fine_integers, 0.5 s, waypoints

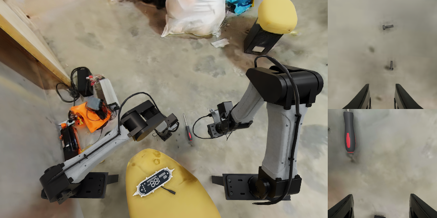R 248 -266 221, 10 6 -99, 25 -97 -3, 57. L 268 10 56, 6 -6 -100, -75 -66 -1, 25. Camera 50 2 997, 39 1 -92, 1 -100 0
24850,-26642,22066,-30673,-3795,-1675,5655,26800,956,5577,28327,-12806,1288,2506

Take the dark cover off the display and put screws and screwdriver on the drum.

26701,-27209,22275,-30920,-3346,-2290,5784,26409,-101,4929,28363,-12650,1323,2446
